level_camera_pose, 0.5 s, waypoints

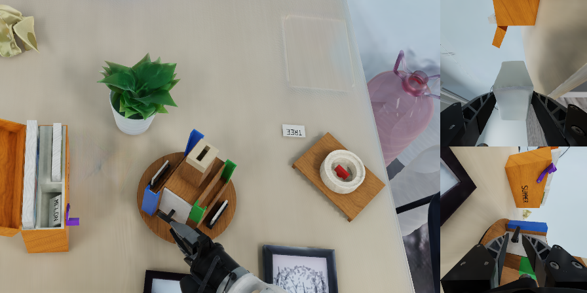R 124 1100 394, -64 30 71, -20 -95 22, 25. L -187 1097 107, -70 0 71, 0 100 0, 54. Camera 1170, 17 87 47, 98 -19 0
R531775349436530571480405522025 L453774277430500571500600500054

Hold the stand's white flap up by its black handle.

R529776351436530571480405522026 L453774277430500572500600500013
